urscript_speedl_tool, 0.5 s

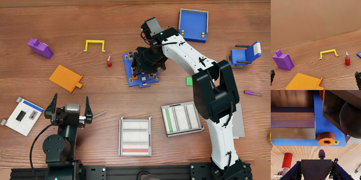R 0 841 377, -53 84 -10, 19 0 -98, 30. L -206 713 219, 2 8 100, 97 24 -3, 90. Camera 899, 0 95 33, 100 0 0

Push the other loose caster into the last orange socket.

speedl(in_tool([0.000, 0.000, 0.001, 0.00, 0.00, 0.00]), a=5) # right
rq_move(199) # right
speedl(in_tool([0.000, 0.000, 0.000, 0.00, 0.00, 0.00]), a=5) # left
rq_move(0) # left
